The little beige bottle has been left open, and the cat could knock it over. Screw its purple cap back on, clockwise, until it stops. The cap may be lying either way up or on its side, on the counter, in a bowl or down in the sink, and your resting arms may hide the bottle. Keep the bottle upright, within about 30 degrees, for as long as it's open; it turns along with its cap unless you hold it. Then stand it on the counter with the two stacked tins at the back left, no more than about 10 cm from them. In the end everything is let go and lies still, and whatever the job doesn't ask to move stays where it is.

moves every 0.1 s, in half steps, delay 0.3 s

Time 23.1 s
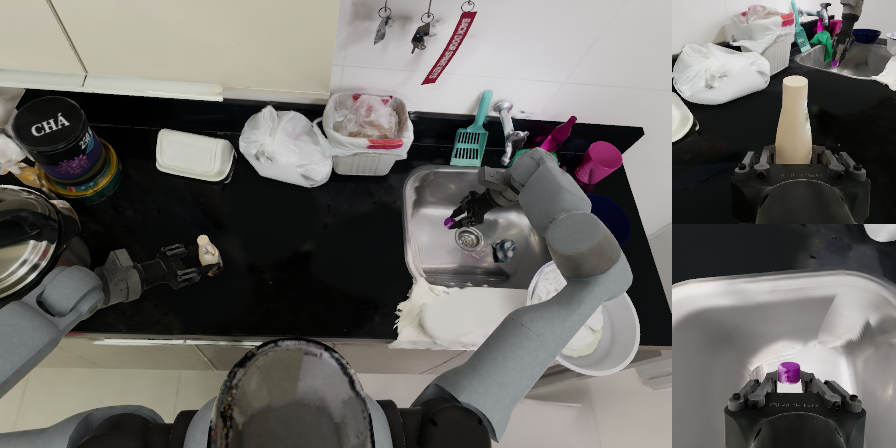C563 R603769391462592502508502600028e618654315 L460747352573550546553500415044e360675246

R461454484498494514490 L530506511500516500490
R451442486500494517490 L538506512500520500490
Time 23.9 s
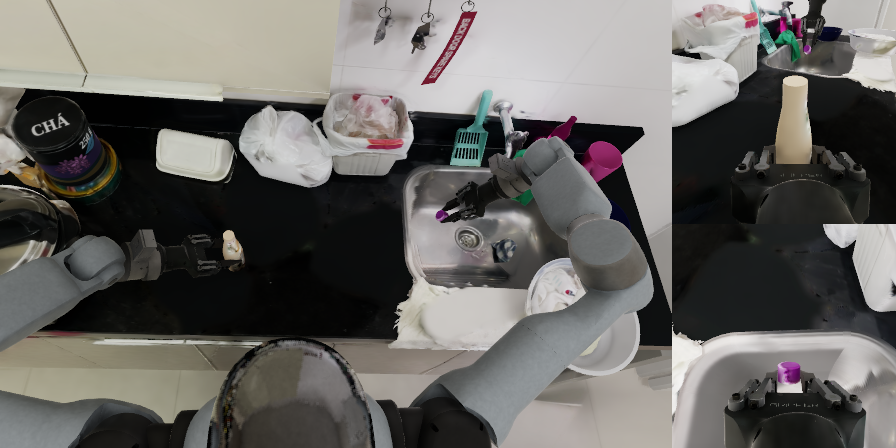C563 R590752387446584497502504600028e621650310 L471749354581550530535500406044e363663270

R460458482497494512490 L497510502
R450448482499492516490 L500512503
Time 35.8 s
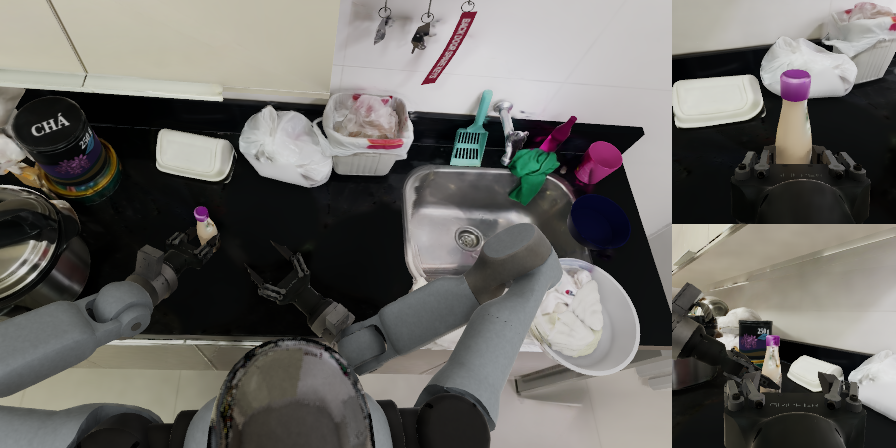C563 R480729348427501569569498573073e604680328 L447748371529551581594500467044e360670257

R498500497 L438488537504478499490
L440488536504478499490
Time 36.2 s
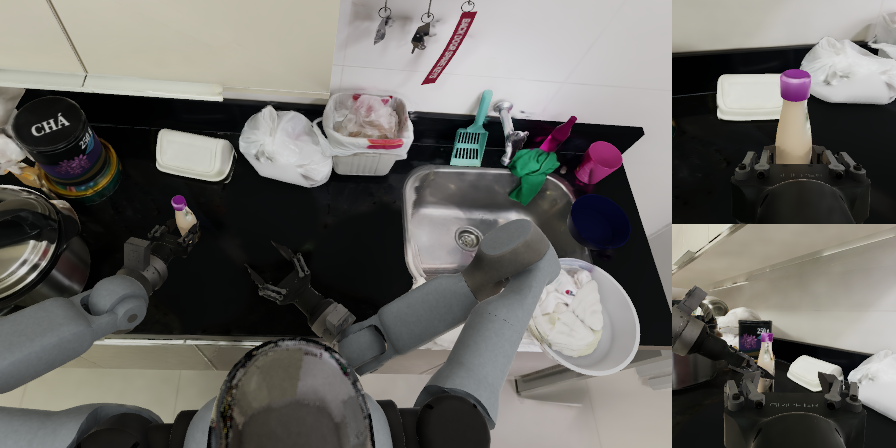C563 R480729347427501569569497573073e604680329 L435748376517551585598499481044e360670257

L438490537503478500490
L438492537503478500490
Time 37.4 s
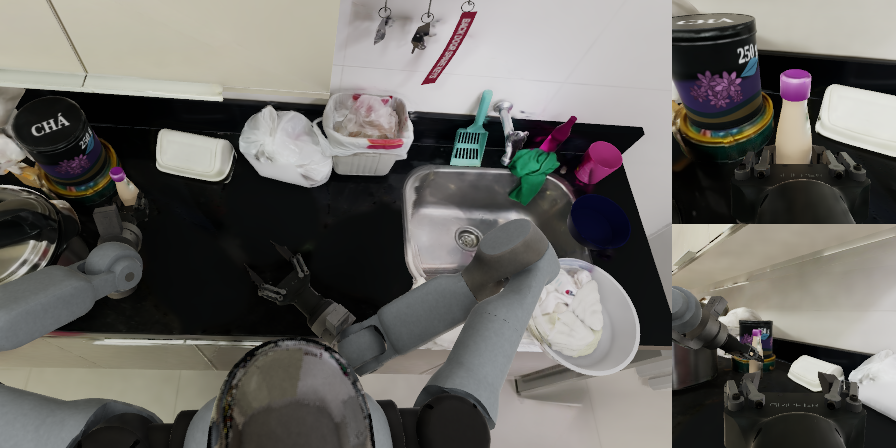C563 R480729347427501568568497573073e604680329 L398750394476551583596500528044e363665271

L489496513502496499490
L495500511
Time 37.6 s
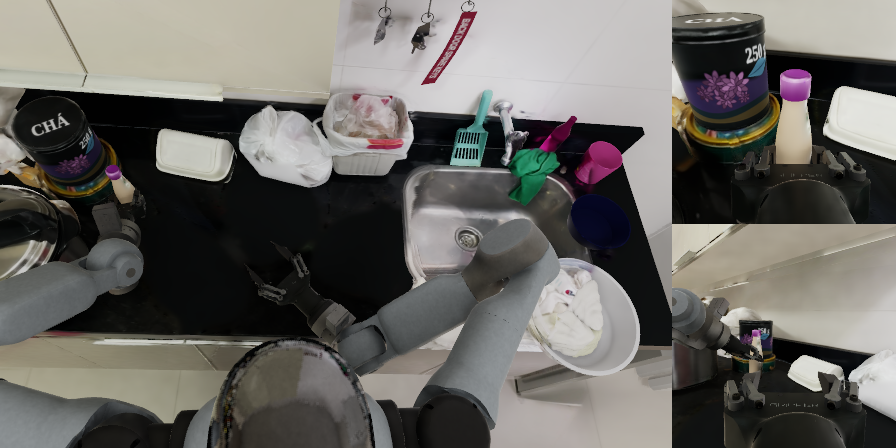C563 R480729347427501568568497573073e604680329 L396751394473551582595500531044e363665272

L503504508
L504508505
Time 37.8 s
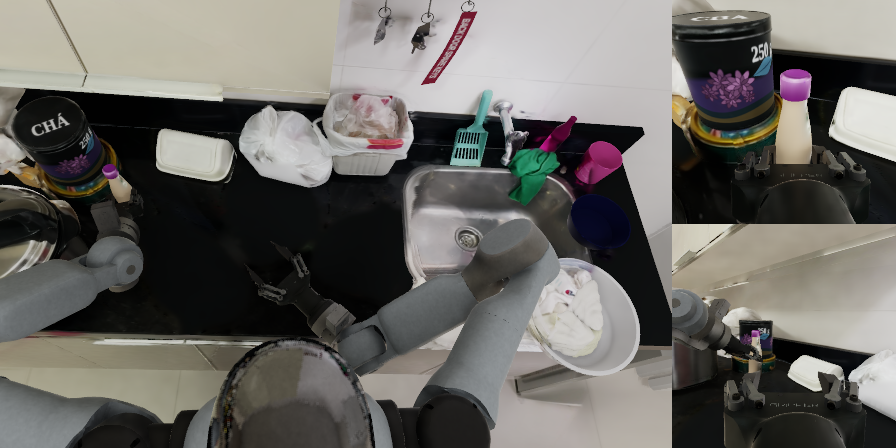C563 R480729347427501568568497573073e604680329 L394752395472551581595500532044e363665273

L504508505
L504502505
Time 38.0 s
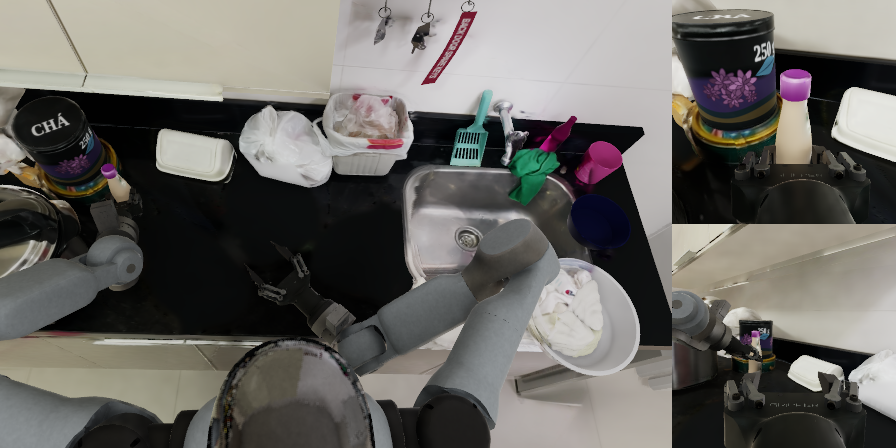C563 R480729347427501568568497573073e604680329 L394753395472551581594500533044e364665274

L505500504
L505500504
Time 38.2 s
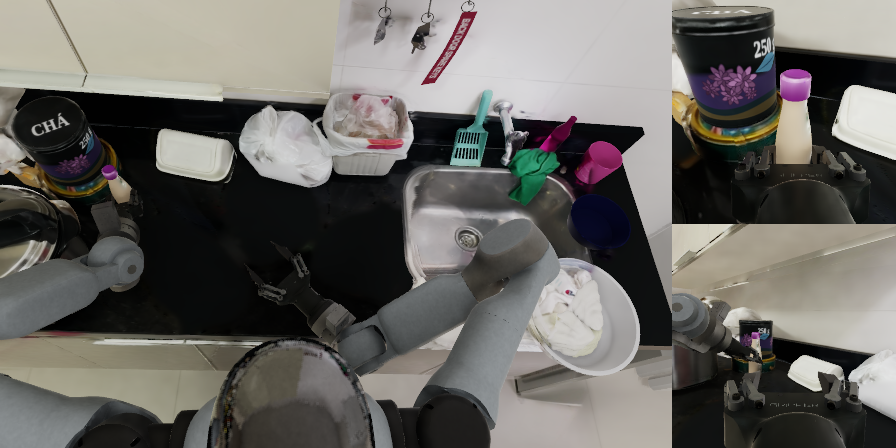C563 R480729347427501568568497573073e604680329 L394753395472551582594500533044e364665275

L505500504
L504500502
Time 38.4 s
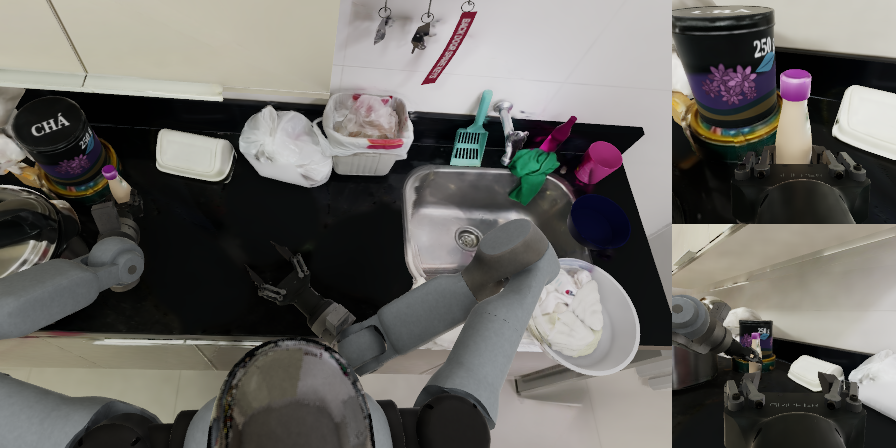C563 R480729347427501568568497573073e604680329 L394753396472550582594500533044e364665275

L506500501
L506500501
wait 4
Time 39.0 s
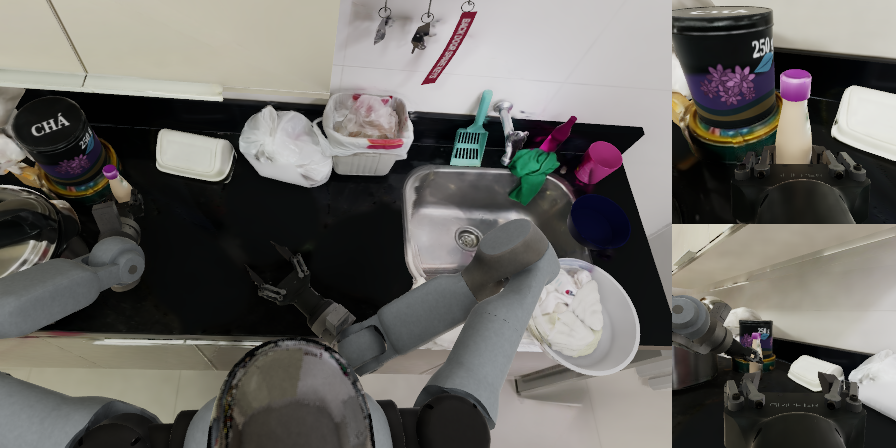C563 R480729347427501568568497573074e604680329 L394753396472550582595500532044e364665275

L500500500500500500535
L500500500500500500535
L500498500500500500531
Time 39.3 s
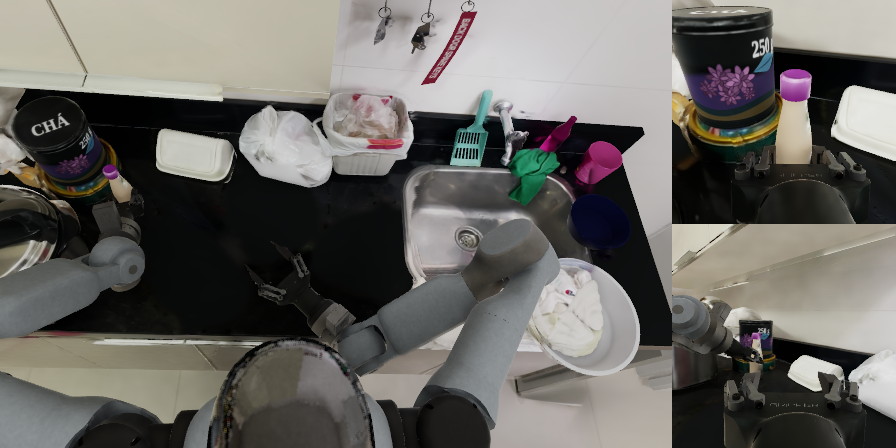C563 R480729347427501568568497573074e604680329 L394753396472550582595500532044e364665275

L500496500500500500513
L498498501
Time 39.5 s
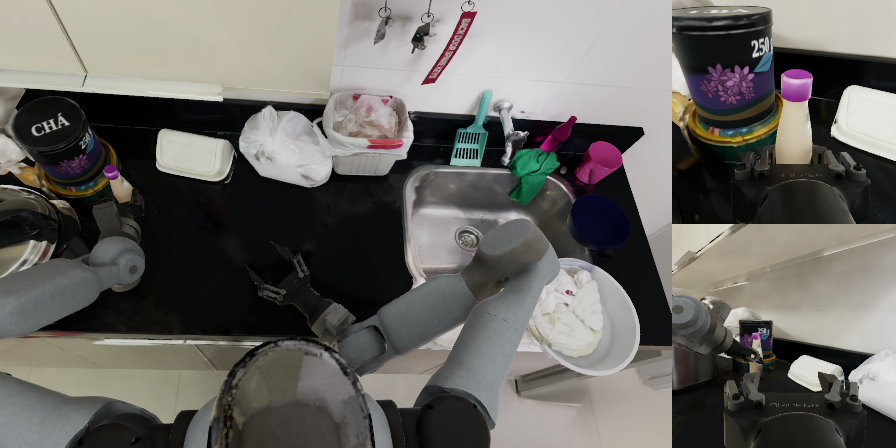C563 R480729347427501568568497573074e604680329 L394754396472550582595500532065e364665275

hold
hold
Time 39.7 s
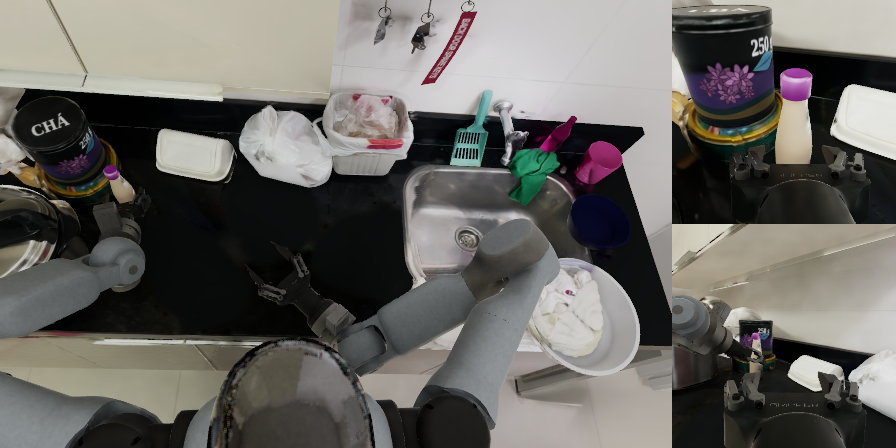C563 R480729347427501568568497573074e604680329 L395754396472550582595500532077e364665275

hold
hold
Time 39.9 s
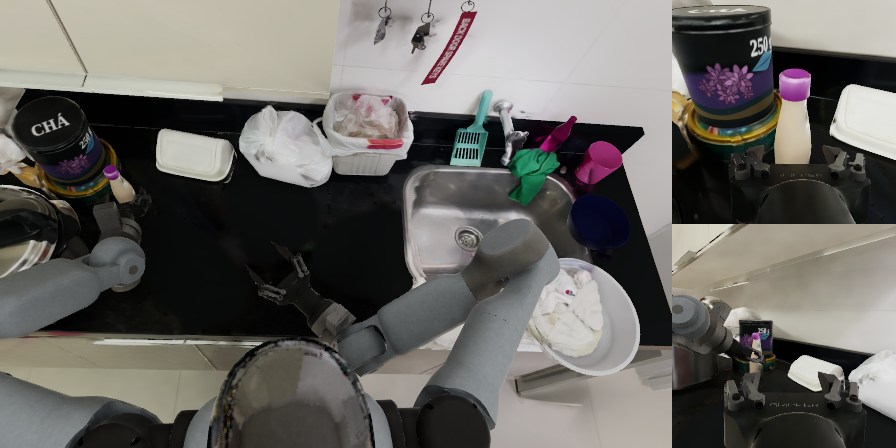C563 R480729347427501568568497573074e604680329 L394753395472550582595500533077e364665274

hold
L506490478
L514484458
L523488454
L518494474
L513494481
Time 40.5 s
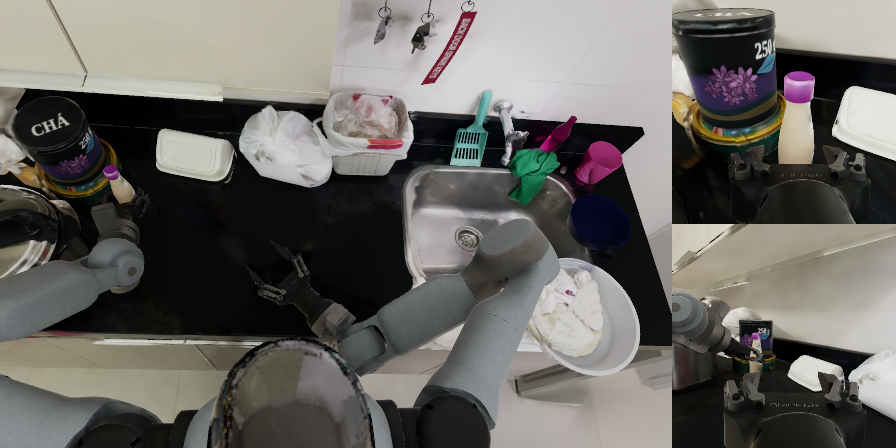C563 R480729347427501568568497573074e604680329 L394752392471550582594500533077e363666272

L509490479
L511492475
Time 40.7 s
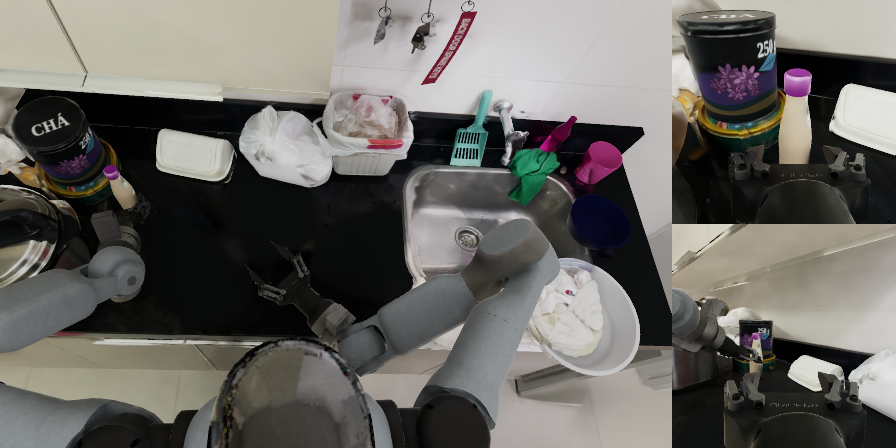C563 R480729347427501568568497573074e604680329 L396751389472550582595500533077e362666269

L510494480
L510496483
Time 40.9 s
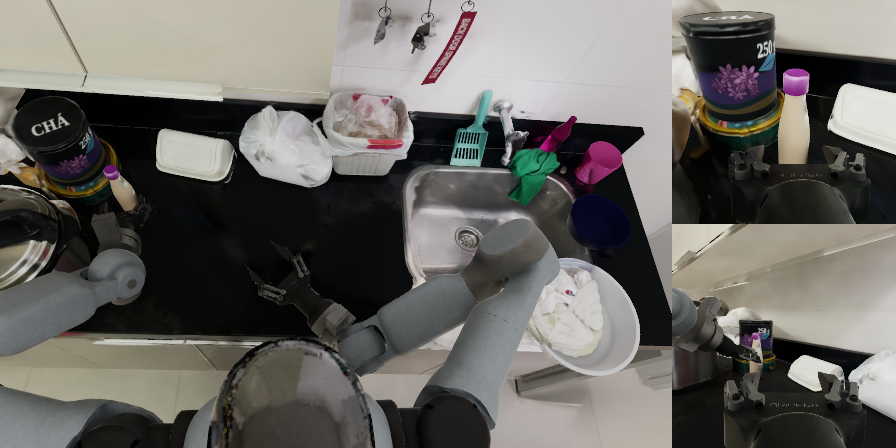C563 R480729347427501568568497573074e604680329 L397750387472550582594500533077e362667267

L509496486
L509496486
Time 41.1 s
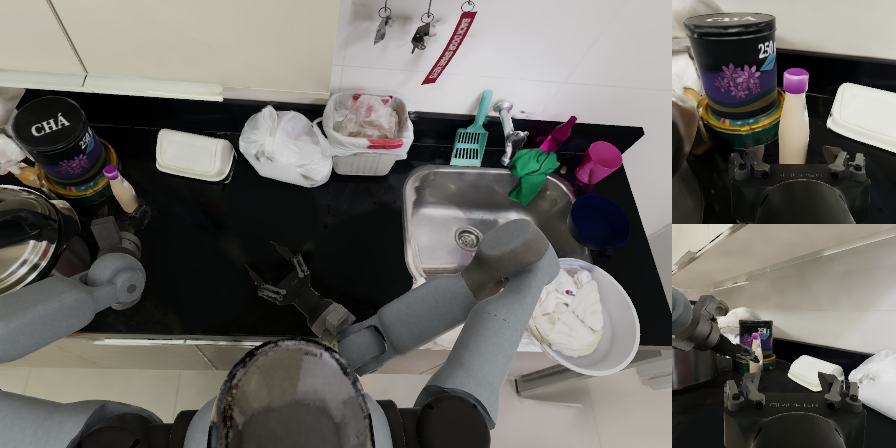C563 R480729347427501568568497573074e604680329 L397750385472550582595500533077e361667265

L507494485
L506496488
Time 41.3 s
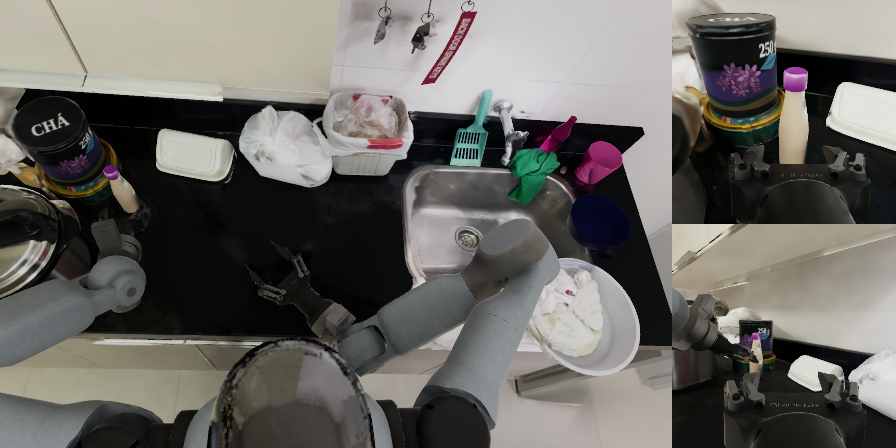C563 R480729347427501568568497573074e604680329 L398749383472550582595500533077e361667264

L504498495
hold
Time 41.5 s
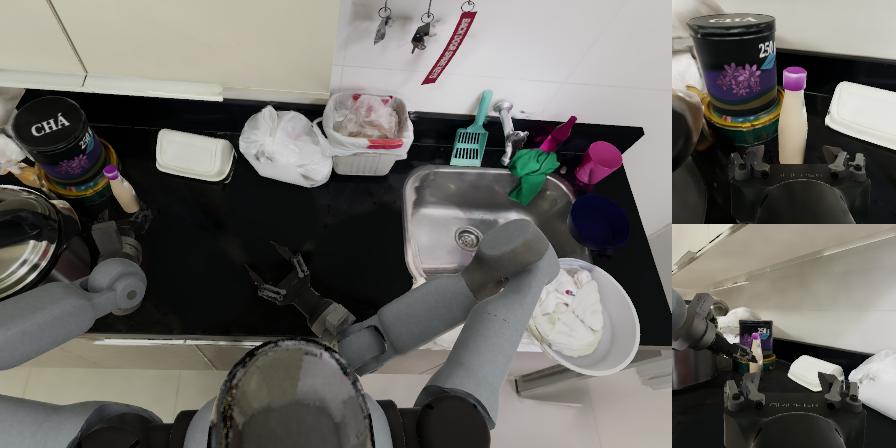C563 R480729347427501568568497573074e604680329 L398749382472550582595500533077e361668263

hold
hold
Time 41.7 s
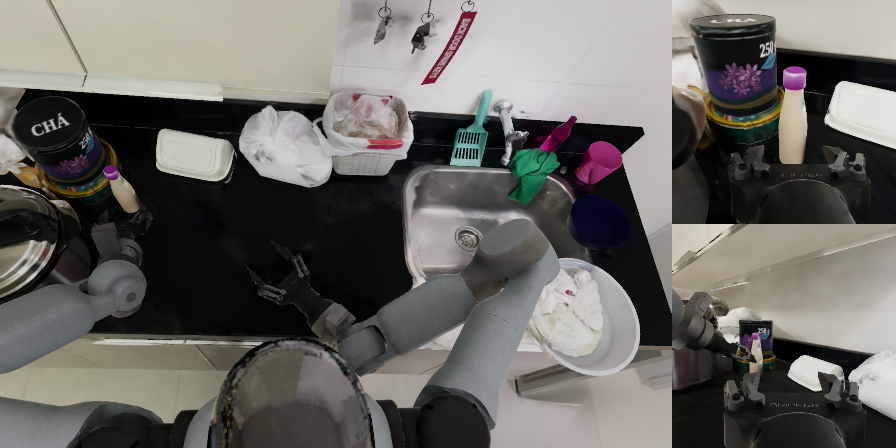C563 R480729347427501568568497573074e604680329 L399749382472550582595500533077e361668262

hold
hold
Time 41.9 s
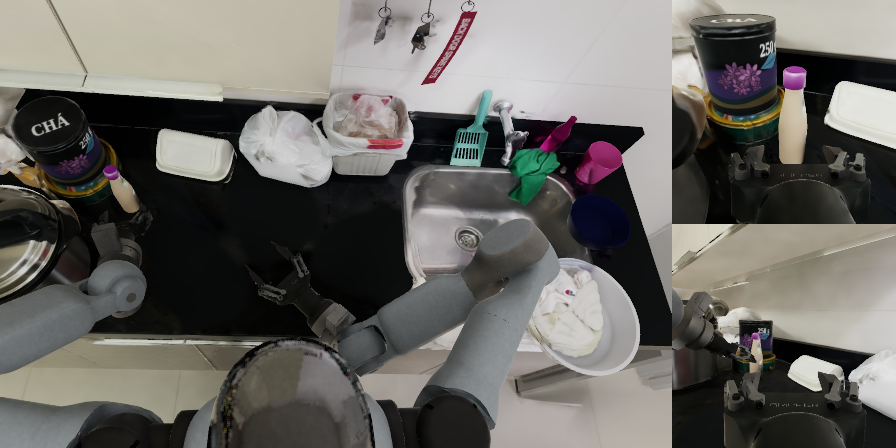C563 R480729347427501568568497573074e604680329 L399748382472550582595500533077e361668262

hold
hold
